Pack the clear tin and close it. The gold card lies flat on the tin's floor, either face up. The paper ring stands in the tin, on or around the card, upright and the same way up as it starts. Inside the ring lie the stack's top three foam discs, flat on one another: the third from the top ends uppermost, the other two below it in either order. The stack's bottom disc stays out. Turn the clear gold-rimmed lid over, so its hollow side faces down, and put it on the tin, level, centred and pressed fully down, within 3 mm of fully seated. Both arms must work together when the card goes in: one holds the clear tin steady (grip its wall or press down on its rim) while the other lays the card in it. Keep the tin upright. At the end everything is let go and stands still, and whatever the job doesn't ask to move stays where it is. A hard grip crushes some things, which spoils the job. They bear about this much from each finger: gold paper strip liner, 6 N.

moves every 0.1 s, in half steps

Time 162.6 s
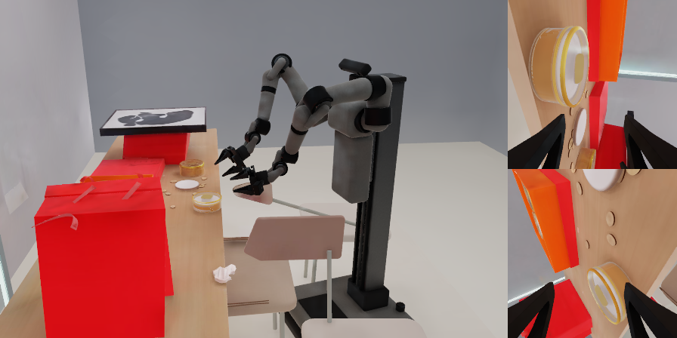C521 R463681729421547462549587504058e531581784 L478683692403522496478402498049e554593661

done
